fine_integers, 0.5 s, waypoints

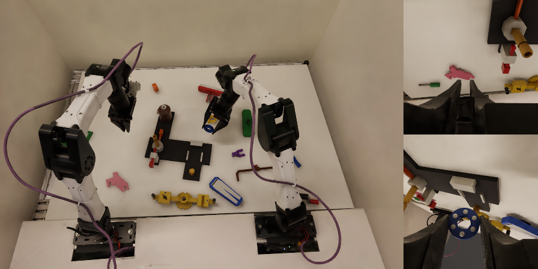R 361 -65 92, -15 44 -88, -40 -84 -35, 39. L 333 235 158, 7 -2 -100, -17 -98 1, 12. Camera -169 -24 945, 51 -1 -86, -4 -100 -1
36071,-6485,9241,-26502,5135,3365,3946,33291,23501,15821,31167,-2721,1063,1213

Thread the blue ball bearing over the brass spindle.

35517,-285,11121,-23640,-3852,1089,2580,33339,23506,15786,31166,-2725,1072,1203
